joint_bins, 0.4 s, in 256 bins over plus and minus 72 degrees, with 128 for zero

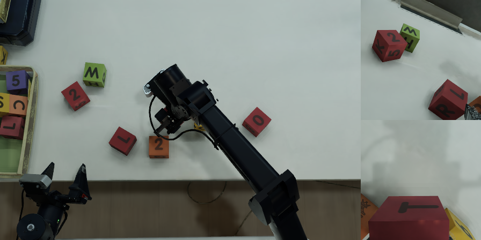R joints 38 126 121 -69 0 -6, 377 7 99, 16 17 -97, 71 -70 0, 43. L joints 6 2 1 -11 19 -22, 232 266 108, 95 -22 -23, -10 -89 44, 88. Camera 49 -4 1361, 24 0 -97, 1 -100 0

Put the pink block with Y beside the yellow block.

114 98 85 133 113 66 74 128 128 128 128 128 128 255
